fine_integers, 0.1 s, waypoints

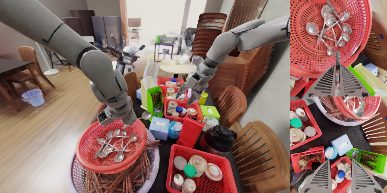R 582 -186 340, 18 25 -95, 66 68 30, 64. L 467 101 279, 42 -8 -90, 80 50 33, 10. Base. Camera 53 25 746, 81 1 -58, 1 -100 1
58206,-18563,34027,11304,28096,4610,6418,46690,10077,27902,13820,23395,2141,997,0,0,0

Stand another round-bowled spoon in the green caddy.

58243,-17996,34133,11393,28112,4854,6564,47071,9709,27893,13974,23710,2016,0,-35,-32,9
